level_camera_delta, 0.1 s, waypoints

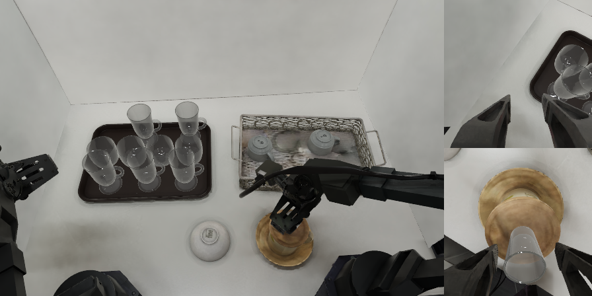R 170 683 276, 1 100 -1, 71 0 71, 59. L -412 540 311, -40 71 58, 82 0 57, 30. Camera 832, 0 81 58, 100 0 0

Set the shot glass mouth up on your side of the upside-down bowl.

R499501498500499500501 L500501500500500500501
